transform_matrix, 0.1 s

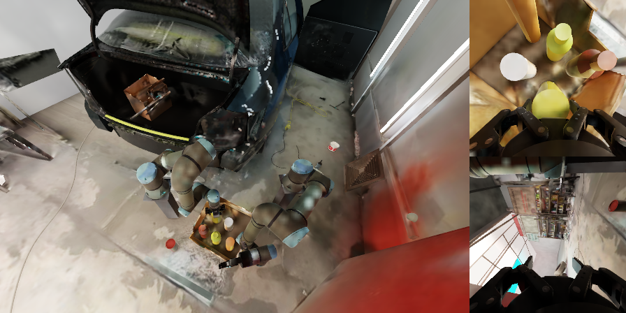R -475 61 477, -18 97 13, 5 14 -99, 87. L -106 91 247, 0 0 -100, -15 99 0, 87. Camera -578 33 1508, 63 -8 -77, -7 -100 4
right matrix: 0.982 0.050 -0.183 -0.475 0.174 0.144 0.974 0.061 0.075 -0.988 0.132 0.477; gripper: 0.087
left matrix: -0.988 -0.153 0.003 -0.106 -0.153 0.988 0.000 0.091 -0.003 -0.001 -1.000 0.247; gripper: 0.087

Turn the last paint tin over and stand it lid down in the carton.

right matrix: 0.982 0.050 -0.182 -0.475 0.174 0.144 0.974 0.061 0.075 -0.988 0.133 0.477; gripper: 0.088
left matrix: -0.988 -0.154 0.003 -0.106 -0.154 0.988 0.000 0.091 -0.003 -0.001 -1.000 0.264; gripper: 0.088
